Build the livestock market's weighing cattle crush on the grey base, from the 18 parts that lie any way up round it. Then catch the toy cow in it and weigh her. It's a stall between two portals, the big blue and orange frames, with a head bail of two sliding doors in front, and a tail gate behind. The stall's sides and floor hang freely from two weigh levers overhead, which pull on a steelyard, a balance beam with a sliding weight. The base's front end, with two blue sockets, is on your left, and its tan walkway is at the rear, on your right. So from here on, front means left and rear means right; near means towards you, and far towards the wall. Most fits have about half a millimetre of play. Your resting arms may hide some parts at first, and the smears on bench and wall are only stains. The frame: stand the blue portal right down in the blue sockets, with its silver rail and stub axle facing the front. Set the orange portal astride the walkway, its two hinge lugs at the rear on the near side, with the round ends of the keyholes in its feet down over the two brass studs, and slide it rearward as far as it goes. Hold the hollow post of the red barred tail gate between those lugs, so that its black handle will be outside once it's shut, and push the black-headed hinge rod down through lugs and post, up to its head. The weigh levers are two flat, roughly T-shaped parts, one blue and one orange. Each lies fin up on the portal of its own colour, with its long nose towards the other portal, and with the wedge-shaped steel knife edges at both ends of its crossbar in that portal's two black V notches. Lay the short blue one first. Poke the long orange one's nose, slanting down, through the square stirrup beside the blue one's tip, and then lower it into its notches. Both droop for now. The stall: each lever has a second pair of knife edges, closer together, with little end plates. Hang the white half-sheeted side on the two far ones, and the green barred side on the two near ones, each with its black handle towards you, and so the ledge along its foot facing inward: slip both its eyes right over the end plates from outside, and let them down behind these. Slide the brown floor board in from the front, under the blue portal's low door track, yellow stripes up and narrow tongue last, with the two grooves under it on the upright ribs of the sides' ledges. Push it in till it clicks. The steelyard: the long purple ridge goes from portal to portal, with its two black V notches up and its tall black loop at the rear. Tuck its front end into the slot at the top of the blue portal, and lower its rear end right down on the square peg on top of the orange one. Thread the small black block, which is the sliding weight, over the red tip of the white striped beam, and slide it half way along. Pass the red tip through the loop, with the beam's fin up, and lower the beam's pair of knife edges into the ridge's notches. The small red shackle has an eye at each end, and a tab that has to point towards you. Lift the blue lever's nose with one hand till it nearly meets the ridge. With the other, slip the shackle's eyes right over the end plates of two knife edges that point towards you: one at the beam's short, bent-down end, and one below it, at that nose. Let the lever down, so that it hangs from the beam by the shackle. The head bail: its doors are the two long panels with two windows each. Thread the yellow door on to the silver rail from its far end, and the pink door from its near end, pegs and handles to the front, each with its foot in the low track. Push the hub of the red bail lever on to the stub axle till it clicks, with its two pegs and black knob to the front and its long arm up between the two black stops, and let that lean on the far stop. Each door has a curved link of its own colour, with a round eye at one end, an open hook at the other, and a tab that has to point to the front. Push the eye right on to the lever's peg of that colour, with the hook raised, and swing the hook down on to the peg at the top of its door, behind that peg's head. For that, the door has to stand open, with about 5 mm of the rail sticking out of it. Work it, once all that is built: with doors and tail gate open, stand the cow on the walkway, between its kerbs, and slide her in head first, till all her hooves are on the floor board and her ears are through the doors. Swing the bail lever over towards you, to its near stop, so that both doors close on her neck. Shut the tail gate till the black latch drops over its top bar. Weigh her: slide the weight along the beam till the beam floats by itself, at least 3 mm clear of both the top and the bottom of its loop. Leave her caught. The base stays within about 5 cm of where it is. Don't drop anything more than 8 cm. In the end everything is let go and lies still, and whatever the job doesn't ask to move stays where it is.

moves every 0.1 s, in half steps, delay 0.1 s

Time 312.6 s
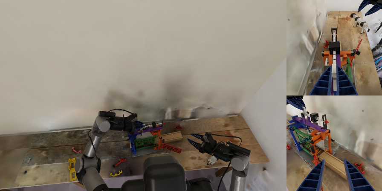C550 R569734356428532562565500576038e612752265 L495727375586548517518501402008e412728314

L498504498
hold
hold
L500500500
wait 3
L500500500500500500514
L500500500500500500508
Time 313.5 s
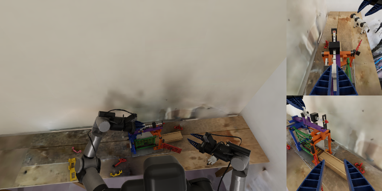C550 R569734356428532562565500576038e612752265 L495727375586547517519500402009e412729314

L500500500500500500505
hold
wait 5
L488492497
L476486497
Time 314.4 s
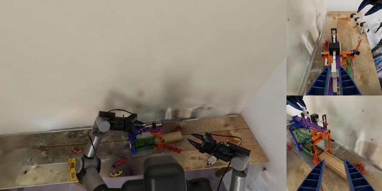C550 R569734356428532562565500576038e612752265 L495727375586548516518500402016e412728314

L462482496
L456478494
L472486497
L490496499
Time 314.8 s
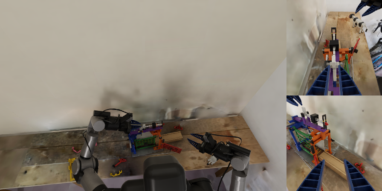C550 R569734356428532562565500576038e612752265 L489723374587547516518500402016e409726312

hold
hold
R500506504494508498492 L486504493502490500500
R499512510488516495492 L473508489502482498500
R502534530480526493495 L447514477502478498500
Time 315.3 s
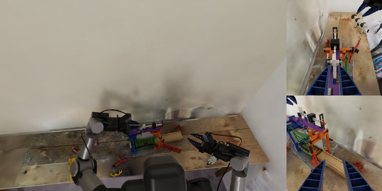C550 R570735358431535564569502573033e612751265 L486723373586547521523501403016e406727308

R507552550474538491500 L428518466502474498500
R503564566475538489500 L420518462504474498500
R500572578479536489500 L420520460502478496500
R486574573482532491500 L418520460502480496500
